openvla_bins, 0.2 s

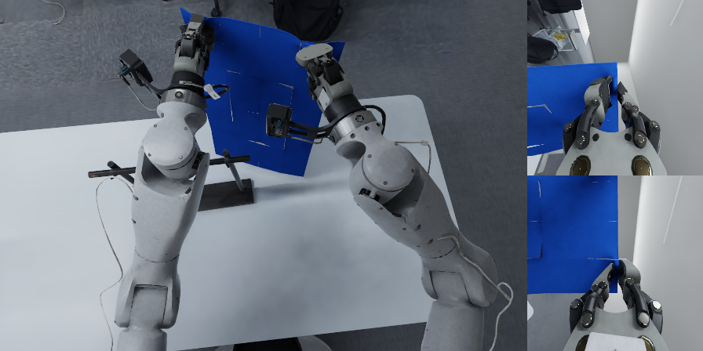R 77 -212 621, -42 -86 29, -1 -32 -95, 8. L -118 -272 645, 9 -96 27, -1 -28 -96, 8. Camera 1147, 0 -33 -94

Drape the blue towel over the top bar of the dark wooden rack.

89 120 115 136 124 110 0 85 132 109 134 123 111 0
